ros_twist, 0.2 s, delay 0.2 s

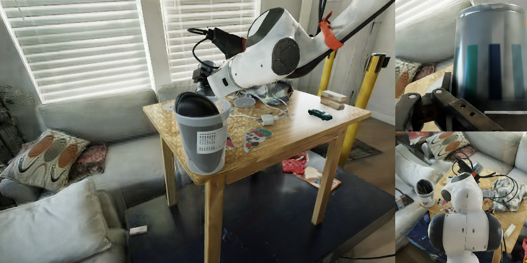R 697 139 93, 92 -17 -35, -32 -85 -42, 80. Camera 163 590 284, 70 -53 -48, -63 -78 -7

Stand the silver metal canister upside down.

twist: {linear: {x: 0.025, y: -0.005, z: -0.025}, angular: {x: -0.15, y: -0.17, z: 0.07}}
gripper: {position: 0.060}
